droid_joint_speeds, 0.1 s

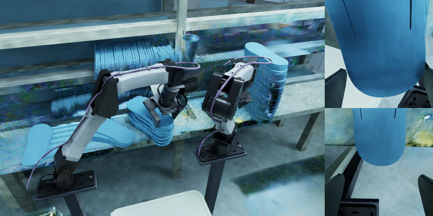R joints -47 55 44 -59 -21 -44, 150 -415 119, 49 1 -87, 2 -100 0, 86. L joints -78 131 128 -91 -23 -99, 126 -100 132, 37 15 -92, 36 -93 0, 86. Camera -607 107 780, 77 -21 -61, -26 -97 0

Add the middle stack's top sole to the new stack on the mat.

[0.00, 0.00, 0.00, 0.00, 0.00, 0.00, 0.00, 0.01, 0.00, 0.02, -0.01, 0.00, 0.01, 0.00]
